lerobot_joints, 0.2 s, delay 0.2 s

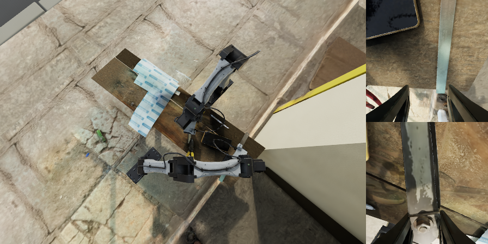R joints 93 88 59 -61 0 -32, -11 -58 105, 0 -1 -100, 82 57 -1, 31. L joints -135 134 124 -80 0 -57, -321 -8 115, 1 1 -100, -98 -20 -1, 47. Camera -110 132 1077, 12 -14 -98, -72 -69 1
{"right_j1.pos": 92.5, "right_j2.pos": 88.4, "right_j3.pos": 58.7, "right_j4.pos": -61.0, "right_j5.pos": -0.2, "right_j6.pos": -32.2, "right_grip.pos": 32, "left_j1.pos": -134.9, "left_j2.pos": 133.7, "left_j3.pos": 123.5, "left_j4.pos": -80.4, "left_j5.pos": 0.1, "left_j6.pos": -56.7, "left_grip.pos": 48}

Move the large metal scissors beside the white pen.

{"right_j1.pos": 93.3, "right_j2.pos": 87.5, "right_j3.pos": 57.2, "right_j4.pos": -60.6, "right_j5.pos": -0.1, "right_j6.pos": -37.0, "right_grip.pos": 21, "left_j1.pos": -134.9, "left_j2.pos": 133.7, "left_j3.pos": 123.5, "left_j4.pos": -80.4, "left_j5.pos": 0.1, "left_j6.pos": -56.7, "left_grip.pos": 49}
